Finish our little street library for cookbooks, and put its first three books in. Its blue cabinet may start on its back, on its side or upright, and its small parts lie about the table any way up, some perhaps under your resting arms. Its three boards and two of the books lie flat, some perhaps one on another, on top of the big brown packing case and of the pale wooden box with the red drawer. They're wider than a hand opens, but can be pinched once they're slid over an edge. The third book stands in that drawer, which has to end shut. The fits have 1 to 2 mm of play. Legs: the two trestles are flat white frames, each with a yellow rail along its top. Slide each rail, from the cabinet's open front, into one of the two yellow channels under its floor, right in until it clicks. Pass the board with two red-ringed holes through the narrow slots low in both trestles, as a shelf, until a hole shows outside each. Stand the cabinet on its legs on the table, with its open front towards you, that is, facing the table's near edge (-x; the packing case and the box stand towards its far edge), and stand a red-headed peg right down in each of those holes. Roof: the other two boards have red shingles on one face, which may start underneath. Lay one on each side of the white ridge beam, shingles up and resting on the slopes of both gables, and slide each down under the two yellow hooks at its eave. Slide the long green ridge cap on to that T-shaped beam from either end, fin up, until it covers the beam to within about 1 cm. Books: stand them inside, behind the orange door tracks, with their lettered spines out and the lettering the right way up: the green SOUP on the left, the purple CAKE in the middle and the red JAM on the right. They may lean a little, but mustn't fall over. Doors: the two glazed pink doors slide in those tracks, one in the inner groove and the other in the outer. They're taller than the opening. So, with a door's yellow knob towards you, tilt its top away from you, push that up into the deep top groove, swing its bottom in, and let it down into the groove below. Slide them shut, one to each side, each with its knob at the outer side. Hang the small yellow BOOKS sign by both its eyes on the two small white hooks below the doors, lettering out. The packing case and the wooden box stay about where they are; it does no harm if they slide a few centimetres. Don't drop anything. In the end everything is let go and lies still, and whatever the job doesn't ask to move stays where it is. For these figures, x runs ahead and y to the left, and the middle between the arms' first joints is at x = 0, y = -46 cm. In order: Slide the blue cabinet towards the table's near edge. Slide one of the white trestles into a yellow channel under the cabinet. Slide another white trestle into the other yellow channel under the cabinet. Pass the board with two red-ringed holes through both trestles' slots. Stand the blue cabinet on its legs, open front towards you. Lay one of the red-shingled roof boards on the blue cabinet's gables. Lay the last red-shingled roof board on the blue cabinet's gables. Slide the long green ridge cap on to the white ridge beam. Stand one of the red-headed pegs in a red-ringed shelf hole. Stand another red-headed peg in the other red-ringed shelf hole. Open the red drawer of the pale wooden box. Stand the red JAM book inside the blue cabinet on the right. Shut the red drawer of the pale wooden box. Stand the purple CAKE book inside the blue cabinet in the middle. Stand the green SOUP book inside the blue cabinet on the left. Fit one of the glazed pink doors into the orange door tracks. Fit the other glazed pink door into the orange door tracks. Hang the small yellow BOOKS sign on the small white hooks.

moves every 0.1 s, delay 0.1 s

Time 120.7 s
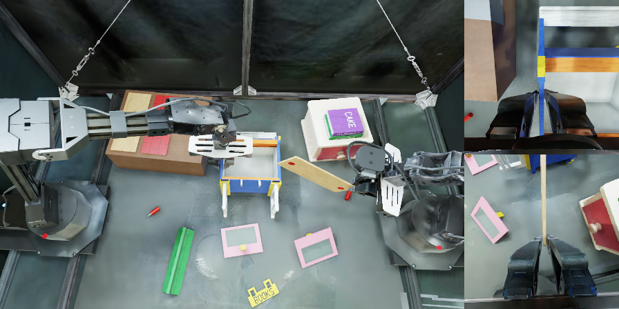C564 R576667309453587514528500596003 L496680326500600500400500503005

R534518515499516494498
R535519513497516493498
R529518504494510487498
R524516498491504482498
R505510487490491479498
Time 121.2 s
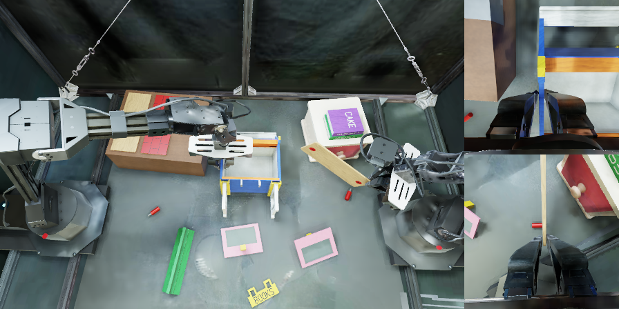C564 R591676312471594516547500588003 L496680326500600500400500503005

R488501482491482481498
R476496476494475484498
R473495474496474486498
R474495471498475488498
R475496470499475489498
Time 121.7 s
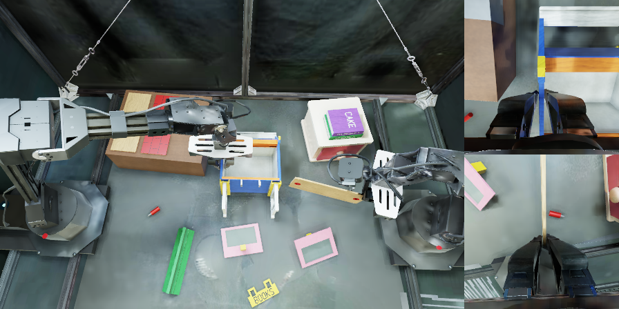C564 R585677304492600500520501598003 L496680326500600500400500503005

R483497480500484494498
R491497492500493498498
R495497500
R496496502
R497496502
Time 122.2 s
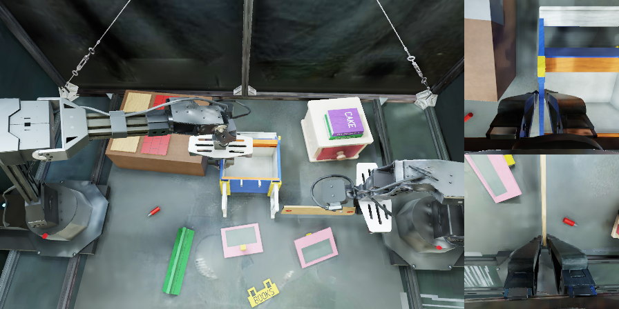C564 R581677297500600498502502600003 L496680326500600500400500503005

R497496502
R497496502
R497496502
R497496502
R496496502
R496496502
R497497502
R497497502
R497497502
R497497502
R497497502
R497497501
R498498501
R498498500
R499499501
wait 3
R496499501
R493499501
